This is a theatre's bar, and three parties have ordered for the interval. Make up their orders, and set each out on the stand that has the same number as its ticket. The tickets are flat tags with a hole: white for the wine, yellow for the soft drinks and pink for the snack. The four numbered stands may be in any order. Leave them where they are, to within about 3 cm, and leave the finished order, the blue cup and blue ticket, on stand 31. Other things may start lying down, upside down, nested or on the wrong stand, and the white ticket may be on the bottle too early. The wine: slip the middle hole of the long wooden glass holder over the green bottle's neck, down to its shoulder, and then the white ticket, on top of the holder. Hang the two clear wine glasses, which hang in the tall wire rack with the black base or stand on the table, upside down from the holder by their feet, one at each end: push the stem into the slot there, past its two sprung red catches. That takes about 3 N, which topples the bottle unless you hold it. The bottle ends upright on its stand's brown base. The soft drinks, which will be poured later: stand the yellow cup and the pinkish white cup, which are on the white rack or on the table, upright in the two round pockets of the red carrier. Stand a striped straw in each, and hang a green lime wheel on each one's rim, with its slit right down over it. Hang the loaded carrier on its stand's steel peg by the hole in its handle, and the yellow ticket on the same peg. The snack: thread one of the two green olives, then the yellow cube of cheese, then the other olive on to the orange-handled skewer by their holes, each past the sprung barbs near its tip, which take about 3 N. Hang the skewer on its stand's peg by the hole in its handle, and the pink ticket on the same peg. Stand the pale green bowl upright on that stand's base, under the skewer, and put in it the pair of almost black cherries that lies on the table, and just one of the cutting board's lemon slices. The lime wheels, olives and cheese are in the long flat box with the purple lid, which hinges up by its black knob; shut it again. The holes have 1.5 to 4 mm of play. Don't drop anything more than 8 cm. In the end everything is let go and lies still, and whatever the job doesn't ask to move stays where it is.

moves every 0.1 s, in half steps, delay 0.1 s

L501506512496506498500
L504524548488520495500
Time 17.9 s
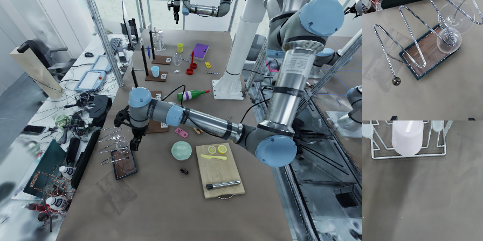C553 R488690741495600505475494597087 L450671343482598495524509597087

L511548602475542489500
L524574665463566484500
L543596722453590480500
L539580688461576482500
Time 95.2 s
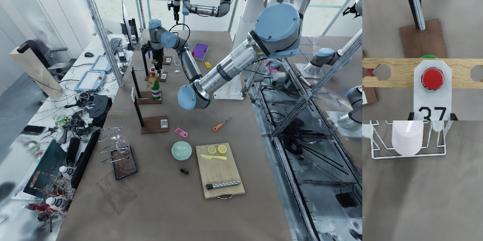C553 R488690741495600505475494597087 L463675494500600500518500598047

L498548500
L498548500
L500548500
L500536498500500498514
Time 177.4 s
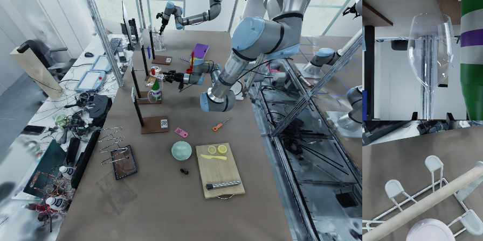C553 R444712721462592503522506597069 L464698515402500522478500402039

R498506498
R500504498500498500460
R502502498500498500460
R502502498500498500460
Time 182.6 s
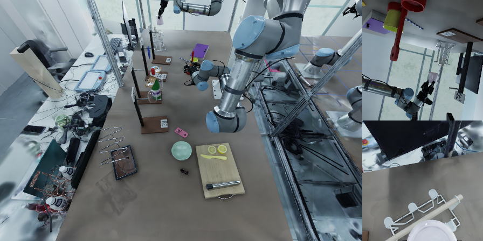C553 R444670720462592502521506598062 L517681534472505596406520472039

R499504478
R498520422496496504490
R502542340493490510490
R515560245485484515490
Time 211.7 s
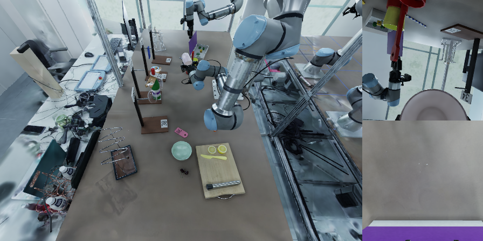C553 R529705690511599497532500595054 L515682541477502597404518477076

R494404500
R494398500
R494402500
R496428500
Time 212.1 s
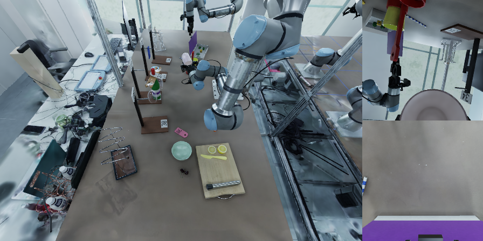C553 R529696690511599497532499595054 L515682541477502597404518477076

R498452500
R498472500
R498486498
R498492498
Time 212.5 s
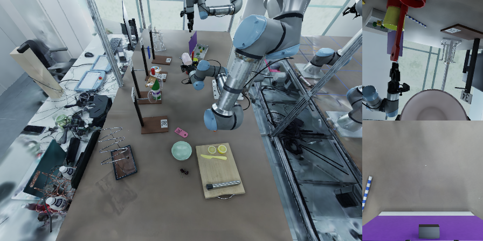C553 R529689690511599497532499595054 L515682541477502597404518477076

R498496498
hold
hold
hold
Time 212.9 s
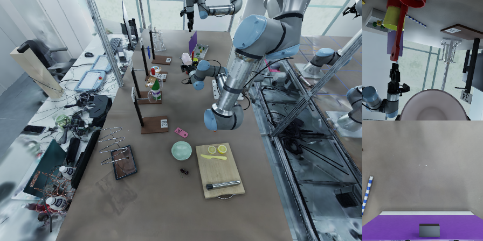C553 R529688690511599496532500595054 L515682541477502597404518477076

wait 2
L500502500
L498506504500500496490
L498512510499500488490
L497522516499500480490
L497530524497498470490
L495538530496498462490
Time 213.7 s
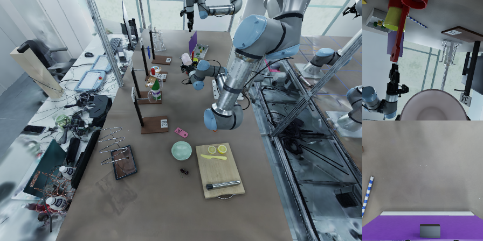C553 R529688690511599496532500595054 L514683542476503597406523476076

L496546536494496452490
L494554542493494444490
L494560546493492436490
L494564550493490430490
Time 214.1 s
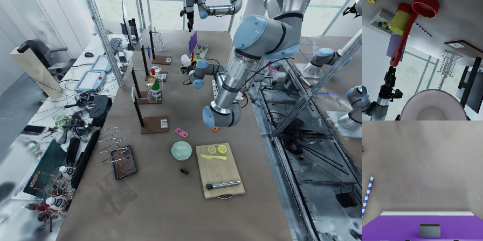C553 R529688690511599496532500595054 L514688545476510597411538474076

L497566554492488424490
L497566556492486420490
L499566558492482416490
L501566560490478412490
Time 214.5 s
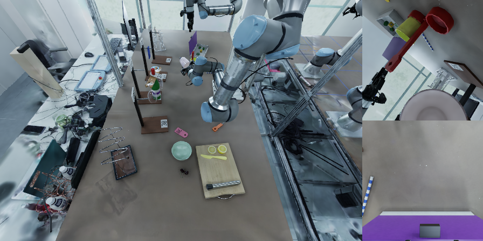C553 R529688690511599496532500595054 L513697552476522595431565468076

L501564560490474410490
L503562558489470408490
L505558558489468408490
L509554556489464408490
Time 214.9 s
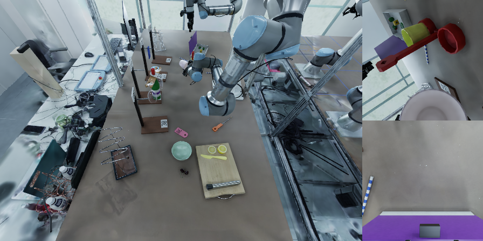C553 R529688690511599496532500595054 L513704558477533591459582460076

L511548554489460408490
L512542549488458411490
L514536547488456412490
L514530543488454416490
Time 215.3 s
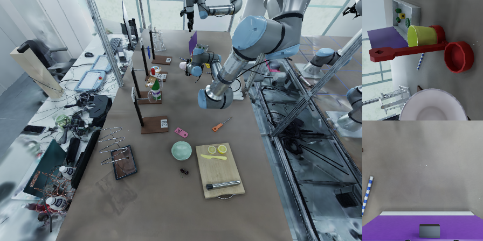C553 R529688690511599496532500595054 L514710565478546586499588452076

L516524541488452420490
L518518537488452424490
L518514533488452428490
L520508531489454434490
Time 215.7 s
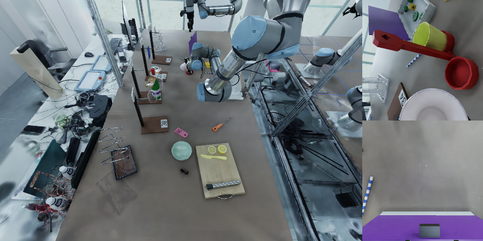C553 R529688690511599496532500595054 L516714570479558579538579452076

L517504527489456438490
L517502523489458444490
L517498521492462452490
L515496517492466458490
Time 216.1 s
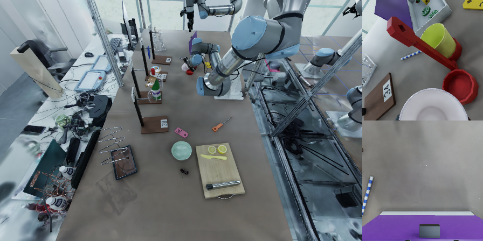C553 R529688690511599496532500595054 L518715573482567572565563458076

L515496515492470466490
L511496511495476474490
L508496510495482480490
L506496506497488488490
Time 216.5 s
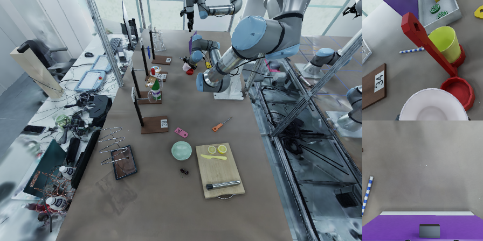C553 R529688690511599496532500595054 L519715574483572568579551466076

L504498504500494492490
L502498504
L502498504
L502498504
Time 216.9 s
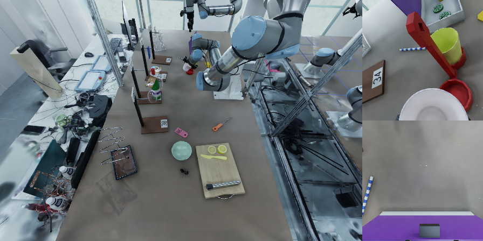C553 R529688690511599496532500595054 L520715575483573566582548468076

L500498502
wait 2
L498500504498498498490
L501506512498490492490
L501512524495480482490
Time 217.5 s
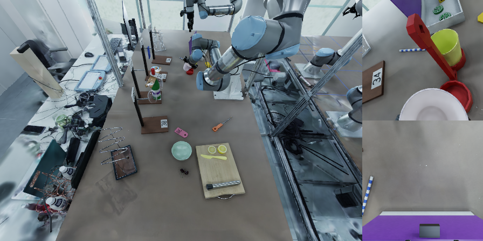C553 R529688690511599496532500595054 L520714575484573567583547469076

L506520536491468470490
L510526548488456459490
L517526555486446451490
L521524557483440447490
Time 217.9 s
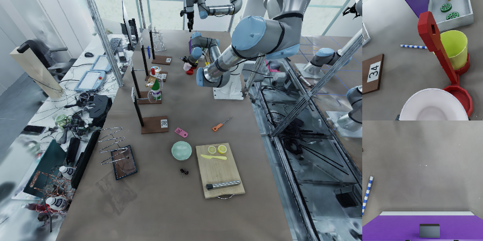C553 R529688690511599496532500595054 L520716579484577562590537478076

L525518555483436445490
L526512549483434447490
L528506541484438453490
L526500531486446461490
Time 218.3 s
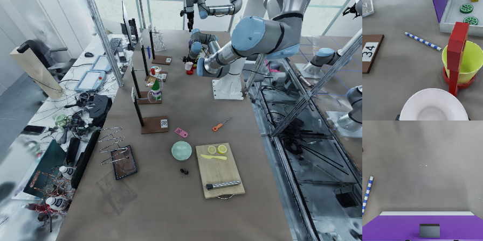C553 R529688690511599496532500595054 L523719586487584553599514501076

L521498521489460471490
L515498511491474480490
L510498506495484488490
L506500502498492494490
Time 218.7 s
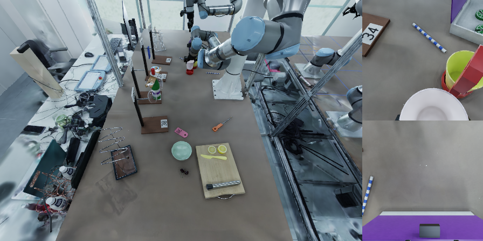C553 R529688690511599496532500595054 L525719589490588547598501519076

L504500502
hold
hold
hold
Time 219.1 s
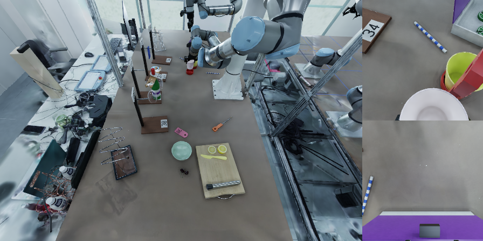C553 R529688690511599496532500595054 L525719589490588546598499522076

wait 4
L500512498
L500524498498498500490
L502536496
L502546494498494500490
L502536498
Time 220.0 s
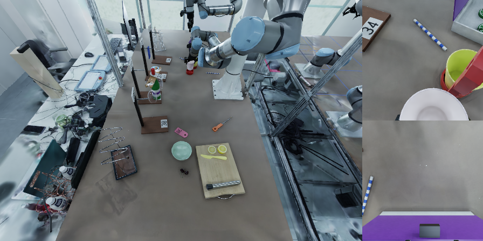C553 R529688690511599496532500595054 L526721589490588546598500522076

L502536500
L502538500
L502542500
L500546500
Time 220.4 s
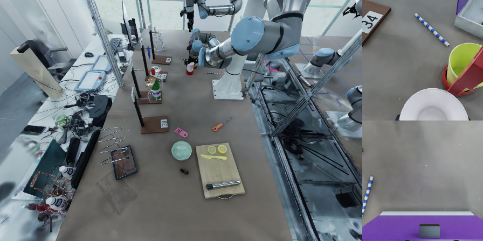C553 R529688690511599496532500595054 L526726589489589545597500524076

L500536500
L500526502500500500514
L500514502500500500511
L500508502500500500511
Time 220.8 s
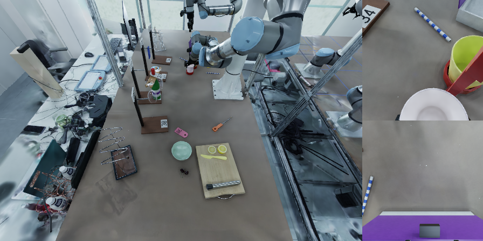C553 R529688690511599496532500595054 L526730589489589545597500524076

L500504502500500500511
L500502500500500500510
hold
hold
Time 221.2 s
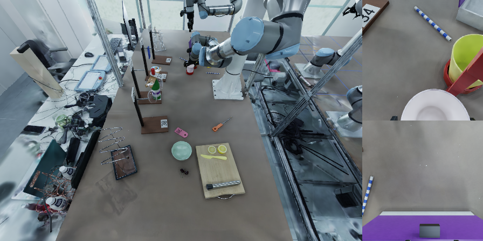C553 R529688690511599496532500595054 L526731589489589545597500524087

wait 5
L502484492
L503470484
L505446474
L506426466
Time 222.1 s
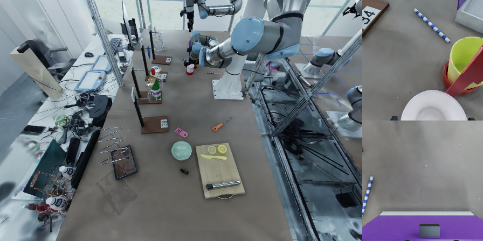C553 R529688690511599496532500595054 L527729589489588545597500524087

L504420464
L504420466
L503440474
L501462482
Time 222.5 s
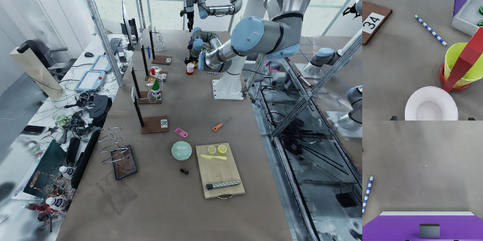C553 R529688690511599496532500595054 L528720585489589545597500524087

L499480488
L498492492
L496498494
L496500496
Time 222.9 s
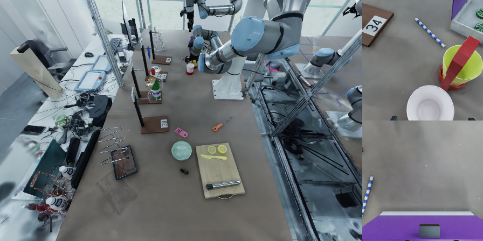C553 R529688690511599496532500595054 L528716584489589545597500524087

L496502496
L498502498
hold
hold
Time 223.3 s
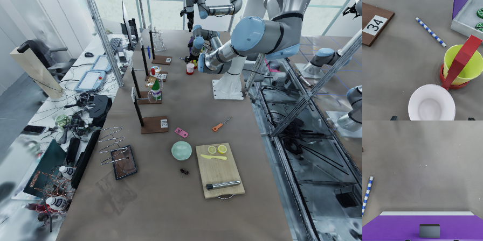C553 R529688690511599496532500595054 L528716583489589545597500524087

hold
L500504496500498498500
L499510482498492496500
L498518458498484490500
L499528432497474484500
L499536402495462478500
L500544372495450474500
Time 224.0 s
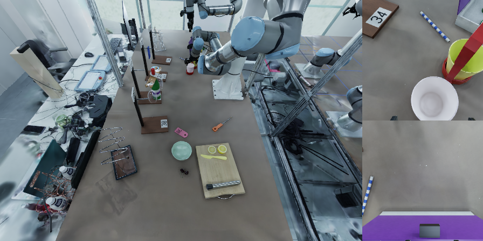C553 R529688690511599496532500595054 L527719578490590543595496531087

L502548344493440470500
L505548318492432466500
L508546293490424464500
L511540275490418462500
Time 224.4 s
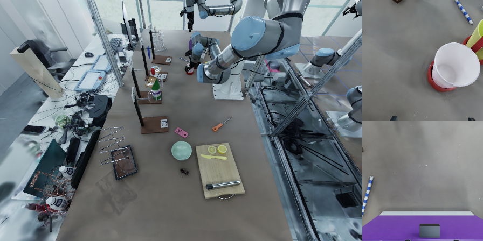C553 R529688690511599496532500595054 L527724561491592539585487551087

L516532261490414462500
L522520251488410465500
L528510246488408465500
L532498246488410467500
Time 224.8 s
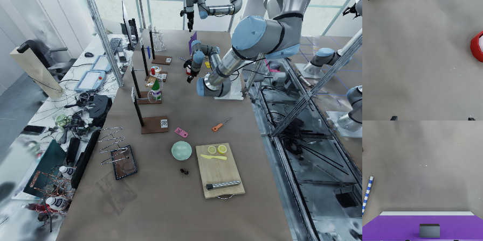C553 R529688690511599496532500595054 L529729533493595531559479578087

L534486252489412471500
L536478264489416473500
L537470282489422477500
L536466304489428479500
